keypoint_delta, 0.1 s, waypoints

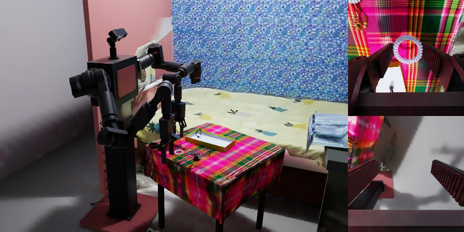R -29 710 1335, 2 100 0, -35 0 -94, 86. L 25 791 1821, 1 100 0, -74 0 68, 52. Camera 847, 0 34 94, 100 0 0

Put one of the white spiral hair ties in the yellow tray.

R500500500500501500500500500 L526467499503499497494499504
